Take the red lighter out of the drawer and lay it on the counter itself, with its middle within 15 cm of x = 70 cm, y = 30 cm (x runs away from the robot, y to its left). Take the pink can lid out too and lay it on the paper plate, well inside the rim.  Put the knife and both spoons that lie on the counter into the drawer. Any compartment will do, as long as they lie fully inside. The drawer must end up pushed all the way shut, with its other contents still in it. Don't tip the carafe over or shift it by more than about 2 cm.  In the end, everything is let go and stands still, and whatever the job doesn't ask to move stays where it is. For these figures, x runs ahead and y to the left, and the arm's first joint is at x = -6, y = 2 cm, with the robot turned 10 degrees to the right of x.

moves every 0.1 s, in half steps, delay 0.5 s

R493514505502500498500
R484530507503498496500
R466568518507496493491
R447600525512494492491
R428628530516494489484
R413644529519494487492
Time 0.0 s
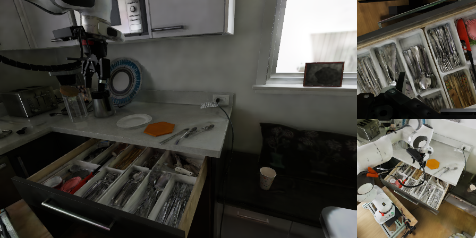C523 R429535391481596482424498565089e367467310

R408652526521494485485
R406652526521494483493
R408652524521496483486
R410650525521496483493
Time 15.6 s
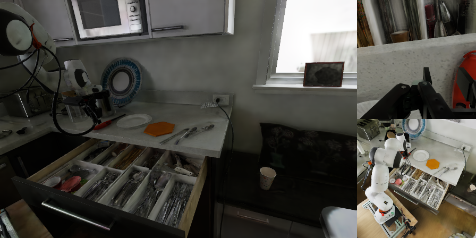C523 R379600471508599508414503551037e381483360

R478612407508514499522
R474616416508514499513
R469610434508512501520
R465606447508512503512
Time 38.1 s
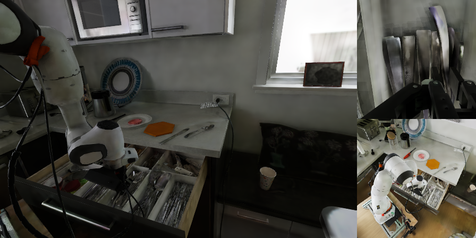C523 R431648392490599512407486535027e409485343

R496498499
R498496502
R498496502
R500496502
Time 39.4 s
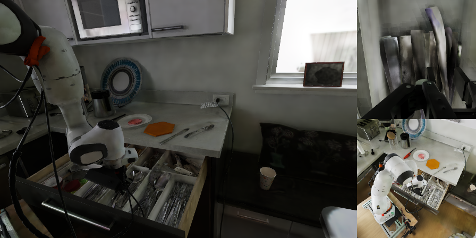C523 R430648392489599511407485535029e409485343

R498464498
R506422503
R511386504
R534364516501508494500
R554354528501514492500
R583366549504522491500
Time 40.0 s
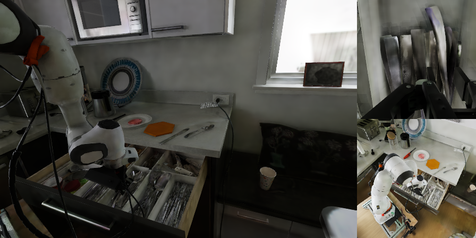C523 R430647393488599511407485535029e407483341

R601382569504526491500
R619402584506528491500
R628418590505528493500
R635434597505530493500
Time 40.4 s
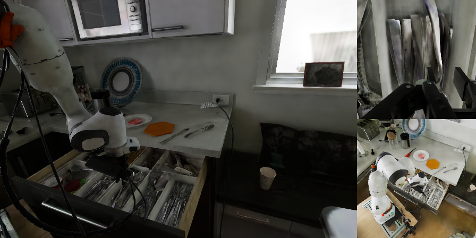C523 R435631396489599512408486536029e398477336

R637446606507530495500
R640462614507528495500
R643476619507528495500
R651492622507528495500
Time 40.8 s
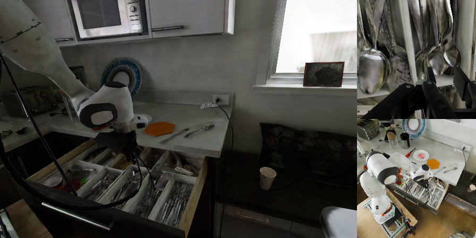C523 R451612405498599515413491548029e391473332

R654502625507528495500
R658512628505528497500
R660516630505528497500
R654520629505526495500
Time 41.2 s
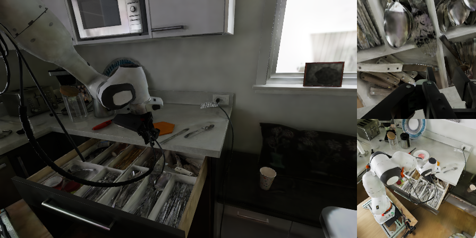C523 R471599418506598518420494560029e396475335

R650524626505524495500
R628528612503520494500
R608530599503516494500
R580532577501512496500
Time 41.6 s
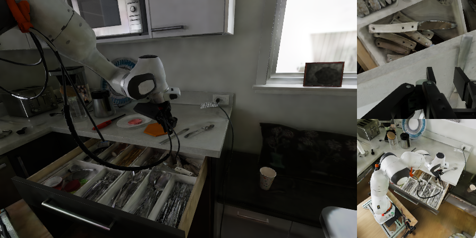C523 R492594432512597520430495571029e407484342

R556532563500508498500
R534530547
R520530536
R512530526
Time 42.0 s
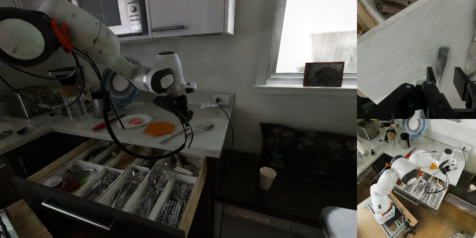C523 R510592445517596520439494579029e417495350

R506530523
R502530521
R501528518
R500522514
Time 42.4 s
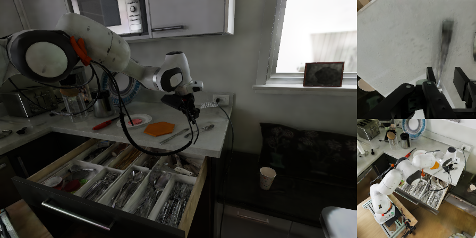C523 R517593450518596520442494581029e421503355

R503510507
R504500501
R505494497
R501492496
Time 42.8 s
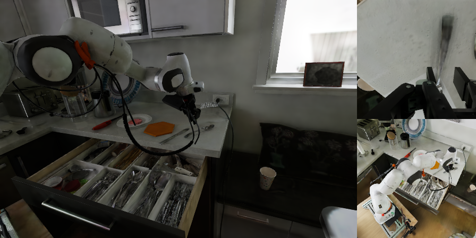C523 R517595452518596520442495581029e422505357

R499496496
R497498495
R495498495
R495498495
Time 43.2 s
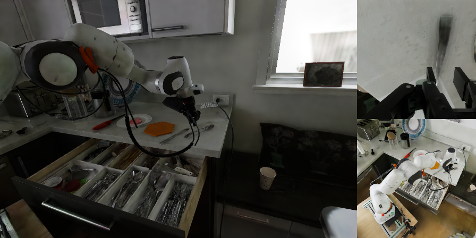C523 R518597453519596519441495581029e422508358

R495498495
R495498495
R495498495
R494498497
R494498497
R494498499
R496498499
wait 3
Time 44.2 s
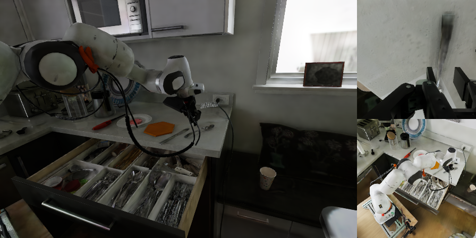C523 R518597452519596519442495581029e422507358

hold
hold
R506506509
R512512514
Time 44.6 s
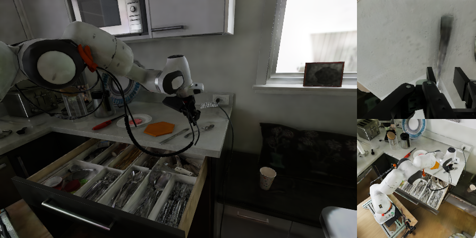C523 R517596452519596519442495581029e422507358

R523526529
R535540543
R542550548500502498500
R542558550
R537562543
R530558536
R527552529
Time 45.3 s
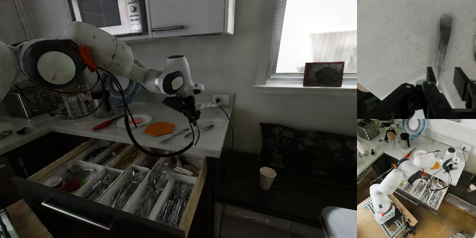C523 R518597453519596520442495581029e423509358

R522546522
R521540520
R517536517
R514526515
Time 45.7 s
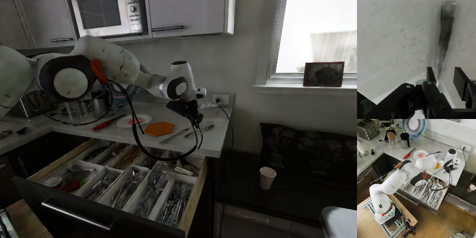C523 R522604458519596521442494581029e425517361

R512518512
R508512510
R508508510
R507510507496502499472
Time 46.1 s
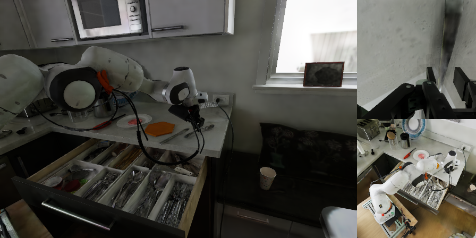C523 R524610459519596521442493581029e427523363

R505510507496502499472
R508508510496502497474
R512496512498502498484
R510494510500502498491
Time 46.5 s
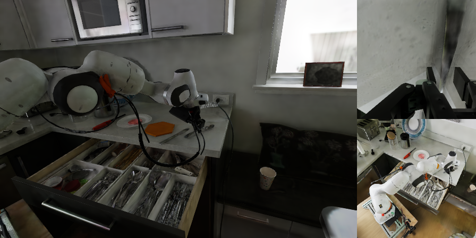C523 R524611460519596522442493581029e427526364

R509494508502502498491
R509494504502500498491
R506494499
R502494498
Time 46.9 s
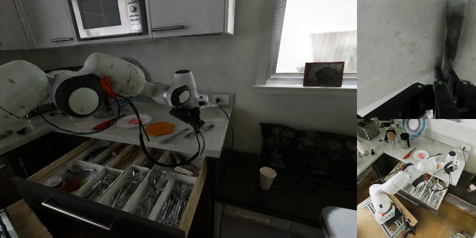C523 R524613460519596519442495581010e427528365

R501494496
R501494496
R501494496
R501494496
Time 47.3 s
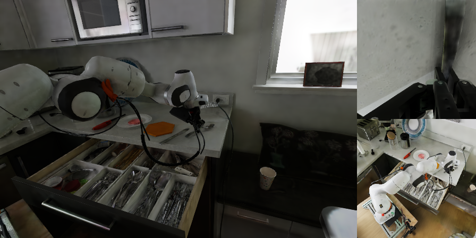C523 R525613461519596519442495582009e427530366

R498494498
R498496500
R496496501
R496496501
R496478501
R496462501
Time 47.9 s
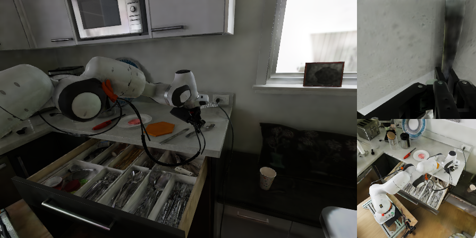C523 R525613461520596519443495582009e427530366

R487436494
R477416484
R450422463497494504491
R427432444495488505491
R402460424493484505491
R386480411493482505491
R366496395493480503491
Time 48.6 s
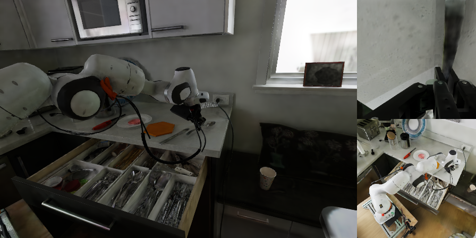C523 R526606462521595521442495582009e426526364

R354504383493478503491
R342504370493478503491
R334502363493476503491
R330498358496476501491
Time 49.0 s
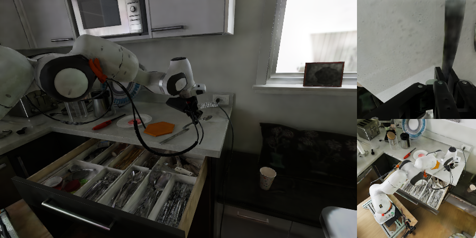C523 R518598456519596520438496579009e423511360

R330496358496476501491
R330494358498476502491
R334494361498476500491
R340500364498478500491
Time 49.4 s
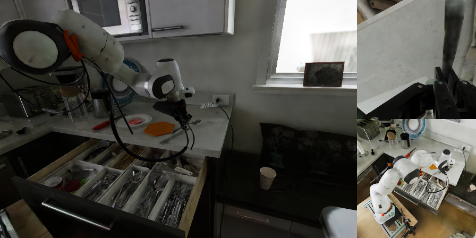C523 R500600443516597519430497572009e414494350

R345506367498478498491
R354528372498478498491
R363546378498476498491
R385580394496476497491
